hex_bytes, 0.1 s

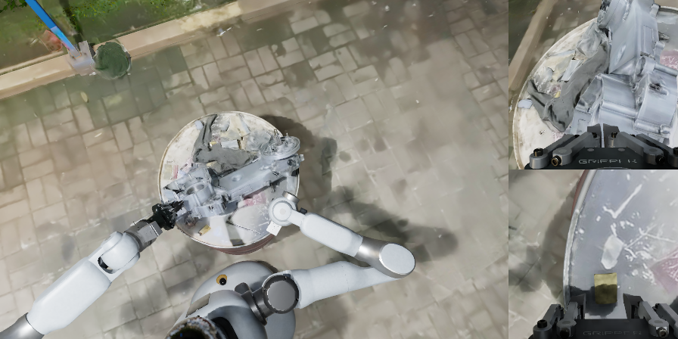R 112 1350 230, 5 97 23, -87 -7 48, 39. L -245 1149 207, 39 70 59, 51 37 -78, 4. Camera 1386, 0 96 27, 100 0 0

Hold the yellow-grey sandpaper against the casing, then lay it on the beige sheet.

7FF80081C8227E57FCA1B800800800800800800F65
